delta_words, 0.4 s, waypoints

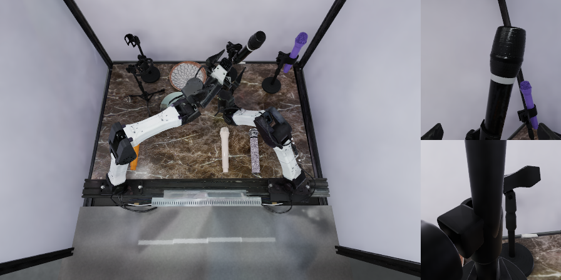R 71 870 670, 0 1 100, 99 11 0, 16. L 85 589 519, 63 -28 73, 78 26 -57, 92. Camera 1034, 1 94 35, 100 -1 0

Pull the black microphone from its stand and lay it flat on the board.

R tipaway 0 close 16 L right 5 down 41 away 5 tipnear 3 tipleft 4 open 1
